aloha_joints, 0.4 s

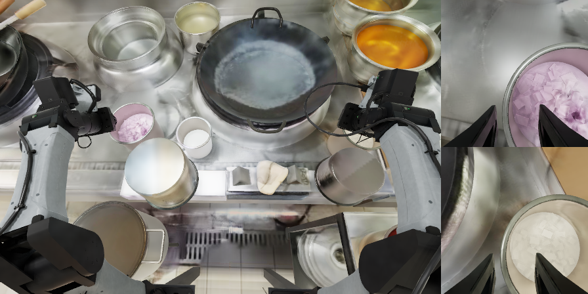R joints -15 112 101 -45 4 6, 484 -351 171, 52 -21 -83, -38 -93 -1, 39. L joints 21 114 105 -47 5 7, 487 382 175, 55 12 -82, 22 -97 1, 39. Camera 152 -2 709, 42 5 -91, 2 -100 -5
[0.365, 1.995, 1.834, -0.813, 0.088, 0.114, 0.40, -0.261, 1.952, 1.762, -0.792, 0.066, 0.107, 0.40]

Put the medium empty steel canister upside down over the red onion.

[0.364, 1.974, 1.845, -0.818, 0.083, 0.117, 0.40, -0.260, 1.928, 1.760, -0.787, 0.069, 0.106, 0.40]
